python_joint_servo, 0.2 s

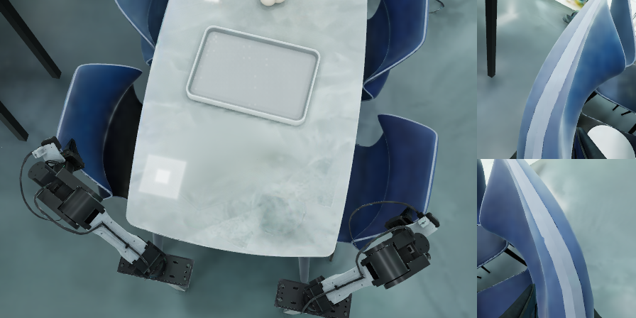R joints -51 115 24 64 -30 7, 307 -473 25, 88 -28 -39, -42 -85 -33, 24. L joints 65 123 47 46 44 1, 300 584 32, 90 26 -36, 38 -86 34, 25. Camera -116 -38 1499, 31 7 -95, 21 -98 0
right.servo_j([-0.888, 2.000, 0.413, 1.123, -0.525, 0.117])
right.gripper.move(0.024)
left.servo_j([1.126, 2.139, 0.817, 0.799, 0.774, 0.015])
left.gripper.move(0.025)

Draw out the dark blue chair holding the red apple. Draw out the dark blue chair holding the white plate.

right.servo_j([-1.058, 1.988, 0.394, 1.182, -0.685, 0.135])
right.gripper.move(0.000)
left.servo_j([1.257, 2.129, 0.813, 0.819, 0.866, -0.020])
left.gripper.move(0.000)
